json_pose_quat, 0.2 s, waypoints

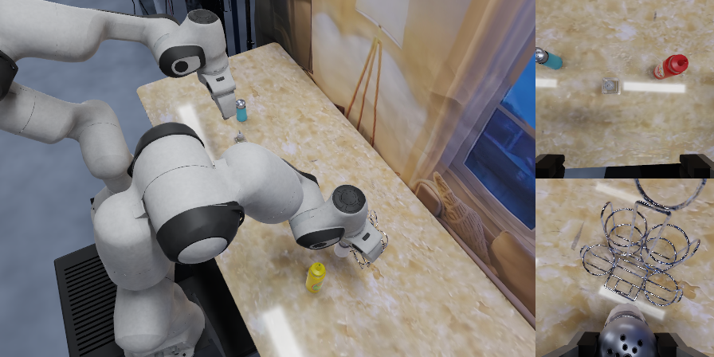R 505 -250 139, 20 6 -98, 31 -95 1, 37. L 338 222 312, 2 -1 -100, -1 -100 1, 78. Camera 117 -565 1082, 25 52 -82, 90 -44 -1
{"right": {"position": [0.505, -0.250, 0.139], "rotation": [0.013, -0.982, -0.158, -0.106], "gripper": 0.037}, "left": {"position": [0.338, 0.222, 0.312], "rotation": [0.006, 1.000, -0.005, 0.011], "gripper": 0.078}}

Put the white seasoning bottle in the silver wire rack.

{"right": {"position": [0.517, -0.267, 0.142], "rotation": [0.014, -0.982, -0.158, -0.105], "gripper": 0.027}}
